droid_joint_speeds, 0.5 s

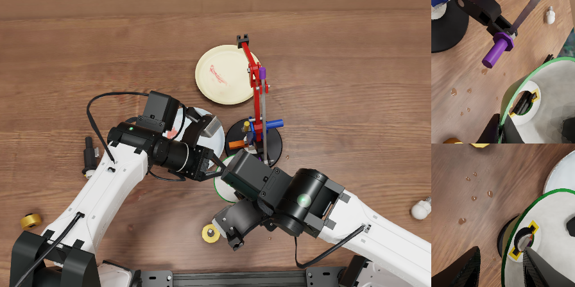R joints 55 77 69 -66 4 -74, 170 -24 194, 22 19 -96, 74 60 29, 34. L joints -19 86 58 -48 50 2, 232 34 170, -10 -78 -62, -41 -54 74, 3. Camera 36 40 917, 32 1 -95, -2 -100 -1

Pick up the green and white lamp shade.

[0.00, 0.00, 0.00, 0.00, 0.00, -0.01, 1.00, -0.01, 0.00, 0.00, 0.00, 0.00, 0.01, 0.80]
